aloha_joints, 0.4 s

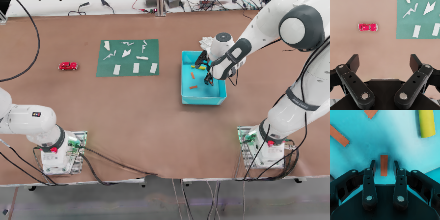R joints 24 16 7 -148 -8 165 -18, 371 -291 15, 0 0 -100, 84 -54 0, 38. L joints -2 0 -3 -95 1 91 -4, 538 474 451, -5 3 -100, -3 -100 -2, 88. Camera -305 -22 1028, 43 0 -90, -3 -100 -2
[-0.034, -0.008, -0.058, -1.652, 0.020, 1.591, -0.069, 1.00, 0.411, 0.278, 0.122, -2.589, -0.146, 2.878, -0.315, 0.43]

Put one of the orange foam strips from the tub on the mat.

[-0.034, -0.008, -0.058, -1.652, 0.020, 1.591, -0.069, 1.00, 0.414, 0.285, 0.120, -2.583, -0.148, 2.870, -0.311, 0.00]
